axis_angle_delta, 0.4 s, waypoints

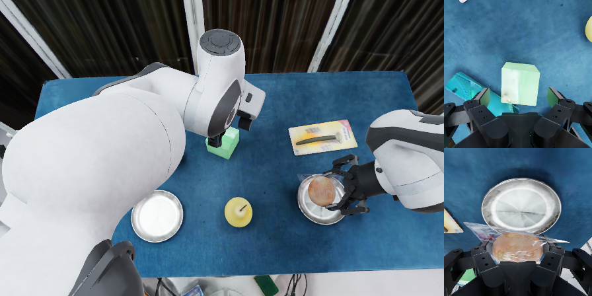R 377 -269 69, -1 56 -83, -100 -2 0, 70. L 535 -7 109, 0 -1 -100, -93 37 0, 85. Camera 175 -14 851, 38 2 -92, 0 -100 -2

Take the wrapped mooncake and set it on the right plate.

right position: -0.6 -1.4 -2.6; rotation: -1.00 0.05 0.03 0.7; gripper: 7.0
left rotation: 0.25 0.70 0.67 0.4; gripper: 8.5
